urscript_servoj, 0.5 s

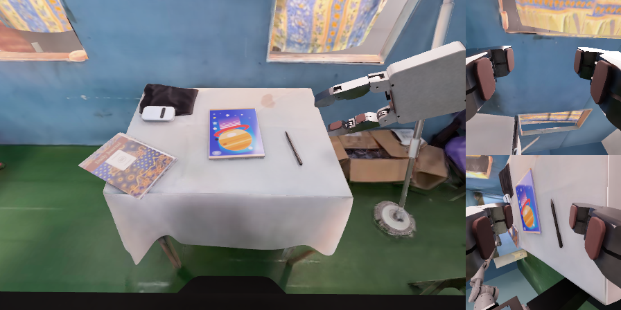R joints 37 87 -110 -70 73 -79 148, 548 -259 100, 21 79 -57, -15 -55 -82, 101. L joints -140 -12 4 35 -55 76 33, 654 834 108, 95 -25 17, -17 4 98, 102. Torso joints 0. Base. Head 0 50. Camera 62 -1 503, 65 0 -76, 1 -100 0
servoj([0.6411, 1.5151, -1.9248, -1.2162, 1.2687, -1.3853, 2.5902]) # right
rq_move(1) # right
servoj([-2.4406, -0.2110, 0.0615, 0.6126, -0.9514, 1.3203, 0.5768]) # left
rq_move(0) # left
set_torso([0.000])
set_base([0.000, 0.000, 0.0000])
set_head([-0.0006, 0.8681])

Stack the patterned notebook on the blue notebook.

set_base([-0.011, -0.023, -0.0328])
